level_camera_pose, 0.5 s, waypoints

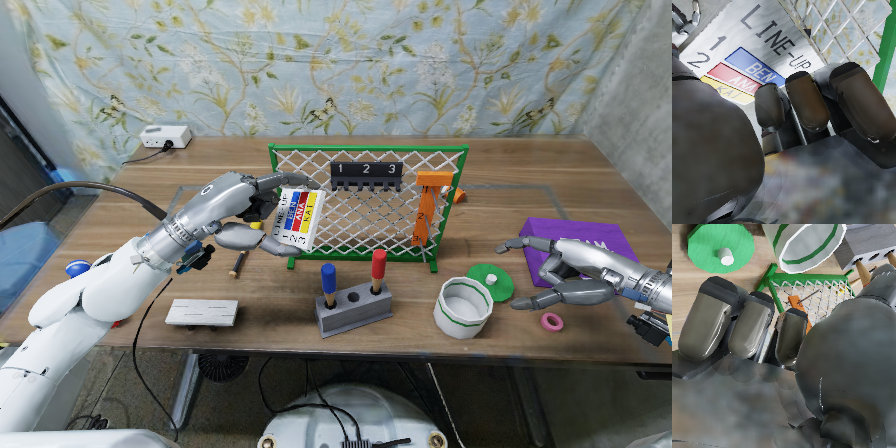R 281 478 314, -70 71 4, -12 -6 -99, 92, tips -67 -109 234, -70 -223 234, -22 -139 139, -2 -145 134, 13 -153 126. L -62 372 360, 85 52 11, 27 -60 76, 85, tips -63 124 218, -68 228 218, -21 151 135, -3 156 125, 14 163 110. Camera 630, -2 73 69, 100 2 0
R570620329430571504488494401092t500500500i500500500m500500500r500500500l500500500 L485593340585552511527440576085t500500500i500500500m500500500r500500500l500500500

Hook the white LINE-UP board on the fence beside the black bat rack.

R597638329462592500497499400094 L477598344552573544560432542042
